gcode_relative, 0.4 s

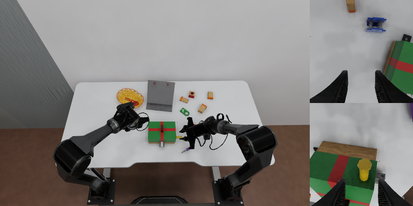R 243 -100 90, 16 51 -85, -98 0 -19, 32. L 262 154 167, 28 6 -96, 29 -96 3, 32. Camera -156 42 1027, 54 0 -84, 1 -100 0

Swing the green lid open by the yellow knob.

T1 G91 G1 X0.3 Y0.4 Z-0.1 A0.0 B0.0 C0.0 S30.5
T2 G91 G1 X0.0 Y0.0 Z0.0 A0.0 B0.0 C0.0 S33.3
